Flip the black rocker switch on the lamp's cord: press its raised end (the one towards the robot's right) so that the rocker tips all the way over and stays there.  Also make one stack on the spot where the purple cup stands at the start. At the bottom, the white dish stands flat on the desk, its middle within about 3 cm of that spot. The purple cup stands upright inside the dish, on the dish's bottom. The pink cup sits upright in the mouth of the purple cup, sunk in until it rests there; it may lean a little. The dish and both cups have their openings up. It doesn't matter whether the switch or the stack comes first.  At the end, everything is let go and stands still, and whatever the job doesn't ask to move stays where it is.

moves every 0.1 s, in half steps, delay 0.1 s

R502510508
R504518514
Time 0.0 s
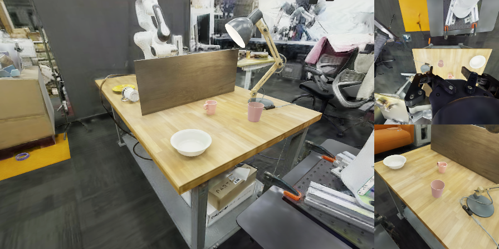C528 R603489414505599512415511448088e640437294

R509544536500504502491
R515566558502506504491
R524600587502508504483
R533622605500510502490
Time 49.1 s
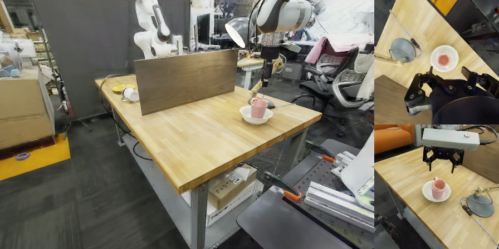C528 R590562458500600501470501405088e611431361

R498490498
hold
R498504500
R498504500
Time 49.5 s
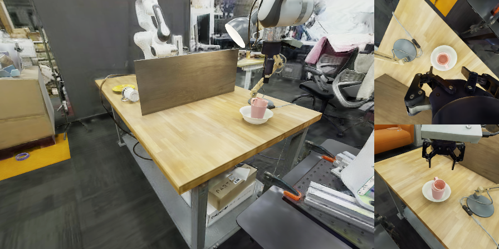C528 R590559457500600501470501405088e611430358

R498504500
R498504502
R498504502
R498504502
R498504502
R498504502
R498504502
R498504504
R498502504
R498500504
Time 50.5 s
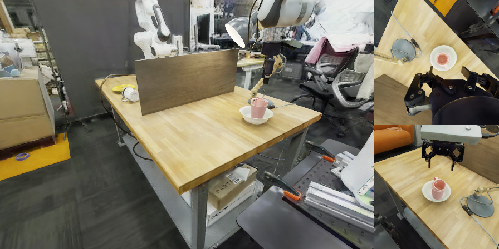C528 R590559457500600500470500405088e611430358

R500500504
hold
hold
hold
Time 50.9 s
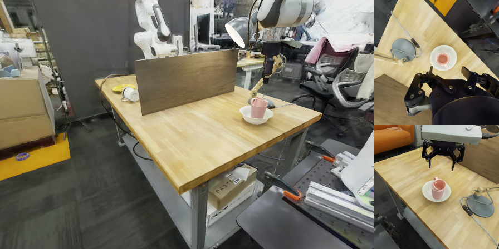C528 R590559457500600500470500405088e611430359

hold
hold
hold
hold
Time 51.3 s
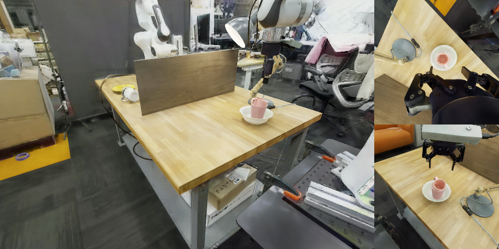C528 R590559457500600500470500405088e611430359

hold
hold
hold
hold
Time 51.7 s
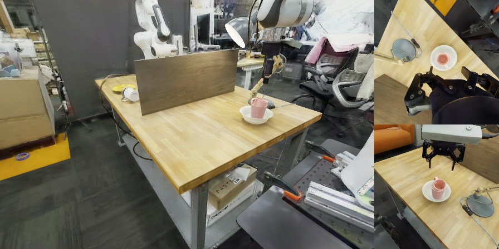C528 R590559457500600500470500405088e611430359

hold
hold
hold
hold
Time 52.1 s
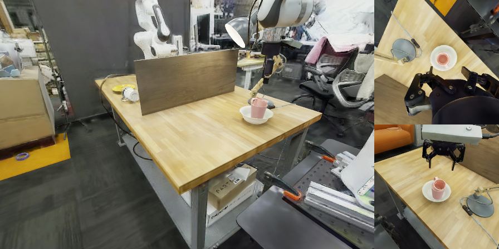C528 R590559457500600500470500405088e611430359

done
